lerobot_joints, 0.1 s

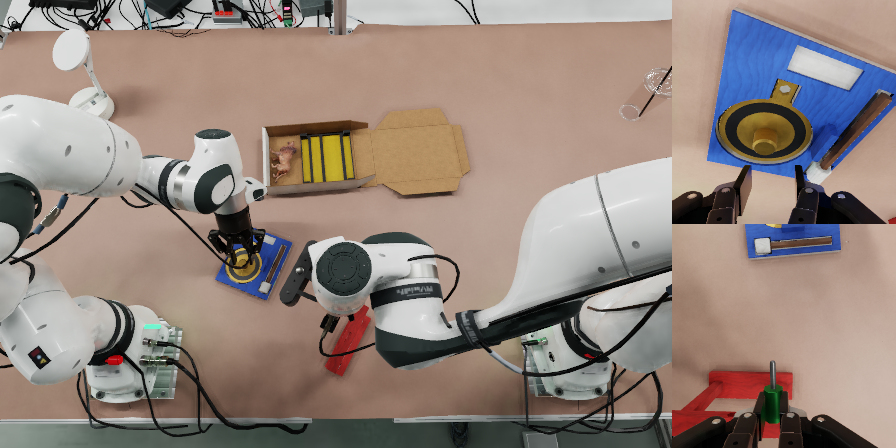R joints 34 8 53 -127 -12 132 31, 40 15 201, 4 3 -100, 90 -45 2, 16. L joints -50 7 5 -151 -29 133 -19, 173 263 59, -52 -1 -85, -1 -100 2, 40. Camera -91 14 1037, 34 1 -94, 0 -100 -1
{"right_j1.pos": 34.0, "right_j2.pos": 7.9, "right_j3.pos": 53.1, "right_j4.pos": -126.5, "right_j5.pos": -11.9, "right_j6.pos": 132.2, "right_j7.pos": 31.4, "right_grip.pos": 18, "left_j1.pos": -50.3, "left_j2.pos": 7.1, "left_j3.pos": 5.1, "left_j4.pos": -151.4, "left_j5.pos": -28.9, "left_j6.pos": 133.0, "left_j7.pos": -18.9, "left_grip.pos": 45}

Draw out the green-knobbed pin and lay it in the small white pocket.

{"right_j1.pos": 36.6, "right_j2.pos": 19.0, "right_j3.pos": 49.1, "right_j4.pos": -118.3, "right_j5.pos": -18.6, "right_j6.pos": 129.0, "right_j7.pos": 33.6, "right_grip.pos": 0, "left_j1.pos": -49.3, "left_j2.pos": 2.4, "left_j3.pos": 6.8, "left_j4.pos": -153.7, "left_j5.pos": -24.8, "left_j6.pos": 131.5, "left_j7.pos": -22.9, "left_grip.pos": 45}
